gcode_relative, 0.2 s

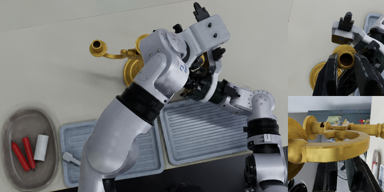R 348 -36 127, 50 82 30, 7 30 -95, 10. L 352 -94 161, 14 -49 -86, -97 -24 -2, 20. Camera 142 50 822, 22 -4 -97, -19 -98 0

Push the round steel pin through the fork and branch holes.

T1 G91 G1 X-0.4 Y1.0 Z0.2 A0.0 B0.0 C0.0 S0.0
T2 G91 G1 X0.3 Y0.1 Z0.1 A0.0 B0.0 C0.0 S6.5
